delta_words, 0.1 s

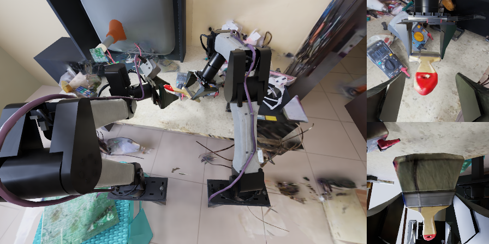R 26 456 474, -47 86 -19, 48 7 -87, 73. L -56 388 414, 87 11 48, 48 5 -88, 75. Camera 568, -2 83 56, 100 2 0

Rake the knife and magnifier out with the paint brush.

R right 0 tipaway 0 close 41 L up 9 away 3 tipaway 2 close 2
